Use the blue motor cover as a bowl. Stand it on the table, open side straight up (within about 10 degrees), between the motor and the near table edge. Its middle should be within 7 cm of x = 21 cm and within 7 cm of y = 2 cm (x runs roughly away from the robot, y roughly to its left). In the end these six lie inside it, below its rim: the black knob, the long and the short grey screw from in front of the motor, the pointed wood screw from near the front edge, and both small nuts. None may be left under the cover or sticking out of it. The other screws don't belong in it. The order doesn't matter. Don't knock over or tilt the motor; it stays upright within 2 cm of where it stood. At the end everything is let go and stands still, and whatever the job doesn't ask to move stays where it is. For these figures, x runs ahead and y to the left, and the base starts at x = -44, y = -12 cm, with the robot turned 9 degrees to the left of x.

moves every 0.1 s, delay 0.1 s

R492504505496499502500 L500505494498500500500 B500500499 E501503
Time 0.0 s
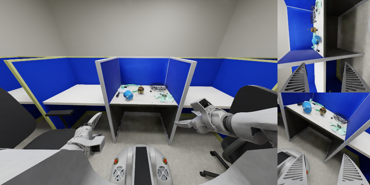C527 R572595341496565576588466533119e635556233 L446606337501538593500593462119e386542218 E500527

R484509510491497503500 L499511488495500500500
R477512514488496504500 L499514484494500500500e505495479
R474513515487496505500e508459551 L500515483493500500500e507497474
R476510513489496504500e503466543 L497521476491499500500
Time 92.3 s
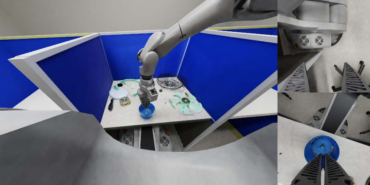C541 R508619343499600501407499463007e576494321 L436658269501599516493516402119e406538186 E504542

R501540499e499533507
R501529499e500526505
R501520499
R500510501500501500514
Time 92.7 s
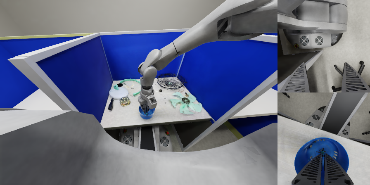C541 R508631342499600500407499463007e576503323 L436658269501599516493516402119e406538186 E504542

R501504500499500500513
R502501500499500500508
R502501499
R502501499
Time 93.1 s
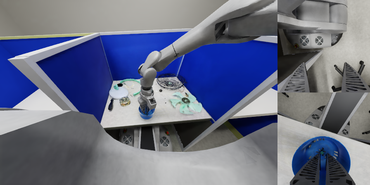C541 R508632343499600500407499463018e576504323 L436658269501599516493516402119e406538186 E504542

R502501499
R502501499
hold
hold
hold
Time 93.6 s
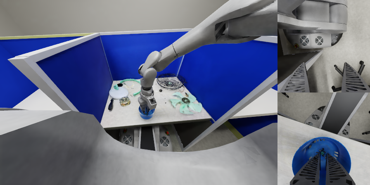C541 R509632342499600500407499463019e576503323 L436658269501599516493516402119e406538186 E504542

hold
R500493500
R500486500
R499468500
R497453501
R503446511503503501500
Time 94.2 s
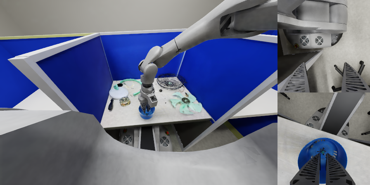C541 R509622342499600499407499463019e578498321 L436658269501599516493516402119e406538186 E504542

R509445518505506501500
R521460536509513503508e534484485
R530476551513518505508e543497484
R536485557514521506510
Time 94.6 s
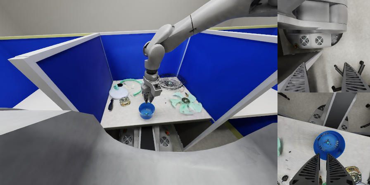C541 R518606357496599512402498482027e589490315 L436658269501599516493516402119e406538186 E504542

R537486557514522505507
R536485558514522505509
R536485557514521505507e528511485
R536486557514521506509e526515487
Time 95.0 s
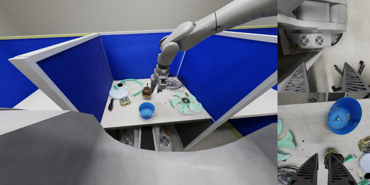C541 R532602376496595530400493507036e601492310 L436658269501599516493516402119e406538186 E504542

R536488555513522506507
R535494553511520504508
R534499551509519503506
R525517537502512500500e494522511
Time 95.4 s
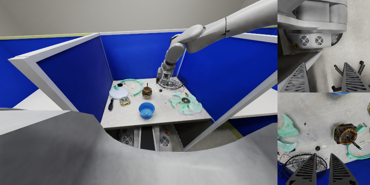C541 R547600399502589545408484535046e604498309 L436658269501599516493516402119e406538186 E504542

R516532525496506498500e483526518
R507541514491502496500
R502542510489500496500
R499538508490499496500
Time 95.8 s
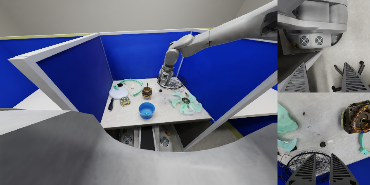C541 R552613406507593537408492539047e598506314 L436658269501599516493516402119e406538186 E504542

R499535506491500497500
R497525504494500498500
R496518502496499499500
R495508500
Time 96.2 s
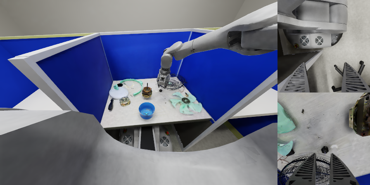C541 R553623408511595529408499539047e589513320 L436658269501599516493516402119e406538186 E504542

R495503499
R495499500
R495499500
R495499500
R494499500
R494499500
R495499500
R495499500
R495499500
R495499500
R495499500
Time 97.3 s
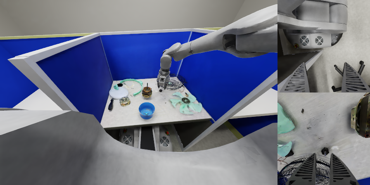C541 R553624408511595528408499539047e588515320 L436658269501599516493516402119e406538186 E504542

R497500500
hold
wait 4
R500505501
R500510503
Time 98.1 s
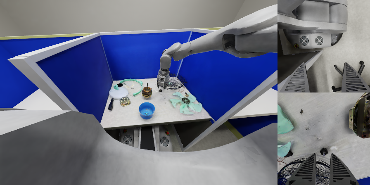C541 R552624408510595528408498539047e587516320 L436658269501599516493516402119e406538186 E504542

R501514504
R503515505
R504514504
R504513504
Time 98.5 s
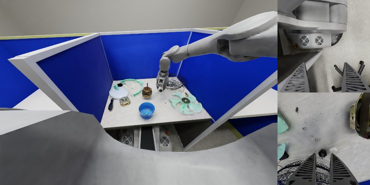C541 R551630410509596528408497539047e585519321 L436658269501599516493516402119e406538186 E504542

R504511503
R504510502
R504507502
R505506502
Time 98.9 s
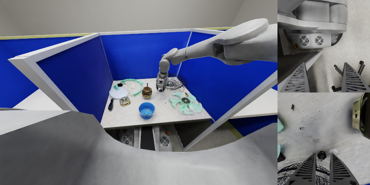C541 R551632411509596528408497539047e584522321 L436658269501599516493516402119e406538186 E504542

R505504501
R504502500
R504501501
R505501501
